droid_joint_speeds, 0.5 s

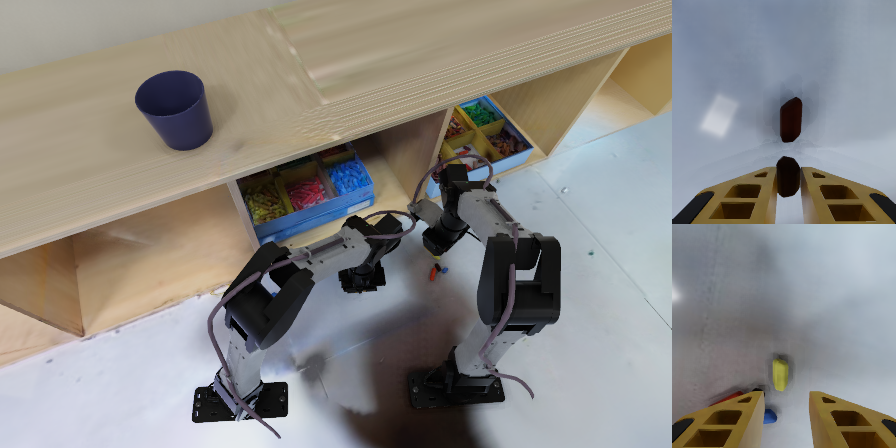R joints -3 100 67 -53 -1 -42, 325 -244 58, 9 2 -100, 63 -78 4, 22. L joints -49 113 78 -55 2 -49, 233 -45 31, -2 -2 -100, 1 -100 2, 10. Camera -99 31 913, 50 -3 -86, -6 -100 0

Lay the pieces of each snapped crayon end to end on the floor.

[0.00, 0.03, -0.01, -0.01, 0.03, 0.02, 0.76, 0.01, 0.01, -0.06, 0.02, -0.01, 0.02, 1.00]
